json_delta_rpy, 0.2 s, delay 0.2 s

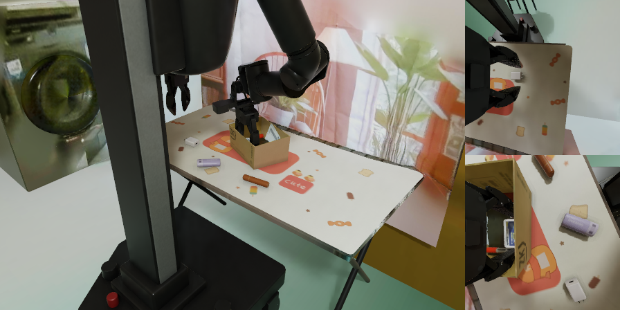R 296 14 29, 8 4 -100, 38 92 6, 85. L 205 292 128, -1 1 -100, 100 8 0, 52. Camera -644 -723 672, 66 57 -50, 65 -76 0

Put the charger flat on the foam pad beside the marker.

{"right": {"position": {"x": 0.5, "y": 0.2, "z": 11.2}, "rotation": {"roll": 0.1, "pitch": -0.1, "yaw": 0.0}, "grip": 0.91}, "left": {"grip": 0.57}}
